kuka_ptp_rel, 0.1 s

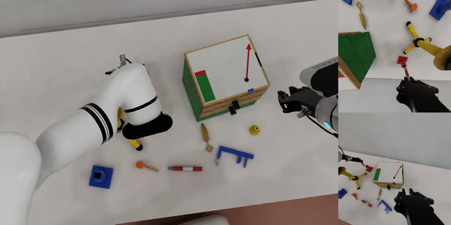R joints 42 31 24 132 37 -37 -97, 339 -288 231, 53 7 -85, 14 -99 1, 20. L joints -88 -103 159 52 -61 -59 100, 507 46 152, 52 6 -85, -3 100 5, 13. Camera 171 13 935, 25 -6 -97, -23 -97 0

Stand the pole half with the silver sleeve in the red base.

R: PTP_REL {A1 0.17, A2 0.03, A3 -0.01, A4 -0.07, A5 0.11, A6 -0.12, A7 -0.07}
R: GRIP(21.2)
L: PTP_REL {A1 0.66, A2 -0.15, A3 -0.29, A4 -1.88, A5 -0.72, A6 1.45, A7 2.35}
L: GRIP(0.0)
